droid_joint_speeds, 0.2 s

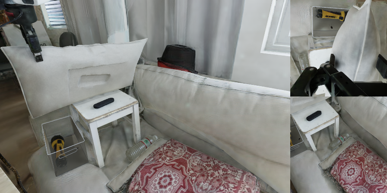R joints 19 -10 11 -154 26 154 24, 388 245 575, 10 26 -96, 27 92 27, 68. Camera 138 -422 692, 70 56 -45, 59 -80 -7

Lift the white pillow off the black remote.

[-0.07, 0.35, 0.29, 0.62, -0.85, -0.59, 0.93, 0.67]
